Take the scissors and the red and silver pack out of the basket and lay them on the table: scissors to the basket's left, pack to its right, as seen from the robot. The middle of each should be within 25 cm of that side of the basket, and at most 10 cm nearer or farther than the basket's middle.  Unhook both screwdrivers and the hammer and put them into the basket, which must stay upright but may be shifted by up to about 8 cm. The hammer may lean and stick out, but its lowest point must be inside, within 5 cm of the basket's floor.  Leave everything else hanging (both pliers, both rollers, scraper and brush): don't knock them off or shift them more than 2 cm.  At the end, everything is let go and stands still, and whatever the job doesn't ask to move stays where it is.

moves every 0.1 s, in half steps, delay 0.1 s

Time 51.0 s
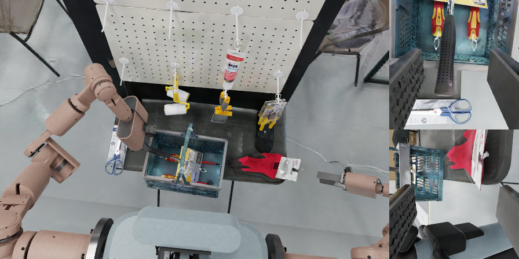C566 R620818346417545534547588497060e638767274 L463793369527596492491494401045e388743344

hold
hold
hold
hold
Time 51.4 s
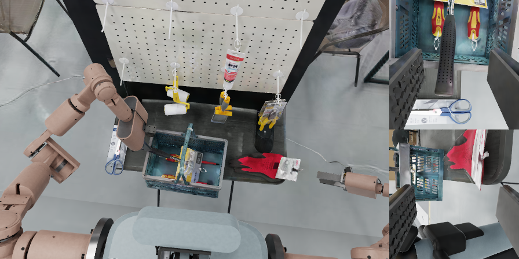C566 R620818346417545534547588497060e638767274 L463793369527596492491494401045e388743344

hold
hold
hold
hold
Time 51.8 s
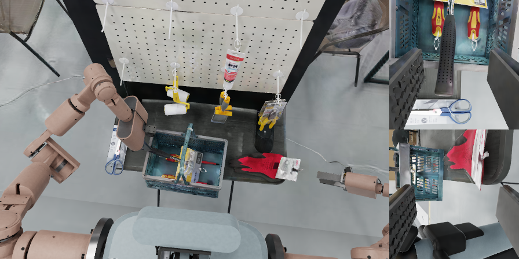C566 R620818346417545534547588497060e638767274 L463793369527596492491494401045e388743344

done
